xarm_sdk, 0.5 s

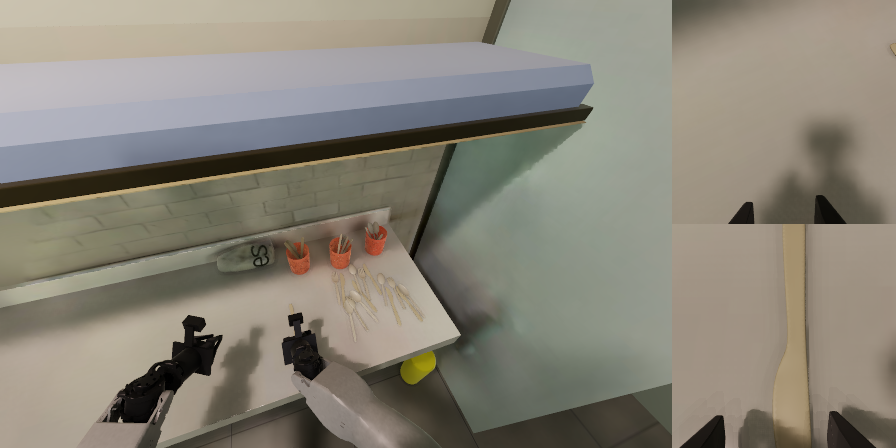R 462 193 24, 64 31 -71, 32 -94 -12, 42. L 410 396 159, 76 -15 -64, -19 -98 0, 24. Base. Camera 157 61 849, 72 0 -70, 0 -100 0
right.set_servo_cartesian([461.9, 192.7, 24.2, -170.2, -44.1, 12.0])
right.set_gripper_position(399)
left.set_servo_cartesian([409.7, 396.4, 159.3, 179.8, -50.4, -10.7])
left.set_gripper_position(231)
base.move(0.0, 0.0, 0.0)

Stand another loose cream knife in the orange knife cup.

right.set_servo_cartesian([462.4, 193.0, 14.6, -170.0, -44.2, 12.0])
right.set_gripper_position(401)
left.set_servo_cartesian([409.6, 396.4, 159.1, 179.8, -50.4, -10.7])
left.set_gripper_position(240)
